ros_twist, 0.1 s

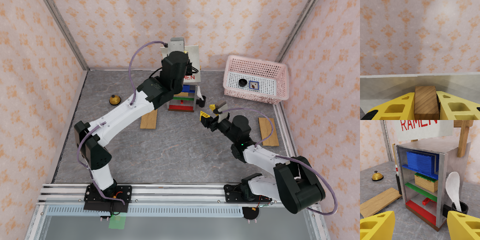R 316 -125 199, 78 63 -9, 62 -78 -5, 50. L 422 -3 419, 98 -10 -15, -8 -99 13, 18. Camera -165 -1 939, 50 -1 -86, 0 -100 1

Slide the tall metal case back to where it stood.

right_twist: {linear: {x: 0.004, y: -0.022, z: 0.024}, angular: {x: -0.02, y: -0.10, z: 0.00}}
right_gripper: {position: 0.050}
left_twist: {linear: {x: 0.000, y: 0.000, z: 0.000}, angular: {x: 0.00, y: 0.00, z: 0.00}}
left_gripper: {position: 0.000}
